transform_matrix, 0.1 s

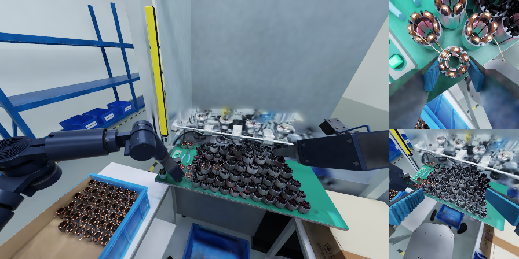R 387 -248 536, 75 11 -65, 14 -99 0, 92. L 560 73 244, 21 -27 -94, -79 -62 1, 36. Base. Camera 143 0 738, 86 -1 -51, -1 -100 0
right matrix: 0.647 0.140 0.749 0.387 0.088 -0.990 0.109 -0.248 0.757 -0.004 -0.653 0.536; gripper: 0.092
left matrix: 0.583 -0.785 0.208 0.560 -0.736 -0.619 -0.273 0.073 0.343 0.006 -0.939 0.244; gripper: 0.036
base: 0.000 0.000 0.000

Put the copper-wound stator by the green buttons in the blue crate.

right matrix: 0.647 0.139 0.750 0.387 0.088 -0.990 0.109 -0.248 0.758 -0.004 -0.653 0.537
left matrix: 0.583 -0.785 0.208 0.553 -0.736 -0.619 -0.273 0.077 0.343 0.006 -0.939 0.262; gripper: 0.000
base: 0.000 0.000 -0.001
